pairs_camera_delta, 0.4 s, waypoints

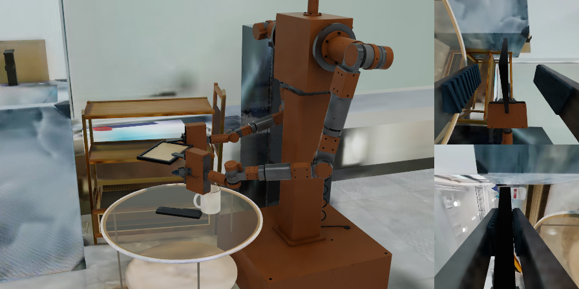R -205 -4 2152, -97 10 -22, 1 93 36, 14. L -159 74 1932, -76 -22 61, 0 -94 -33, 65. Camera 921, 0 -94 -34

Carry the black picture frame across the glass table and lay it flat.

R: position x=+0 y=+0 z=+0 rotation rx=+0.1 ry=+0.0 rz=+0.1 grip=-14 | L: position x=-34 y=-4 z=+23 rotation rx=+1.2 ry=-0.2 rz=-0.1 grip=-34
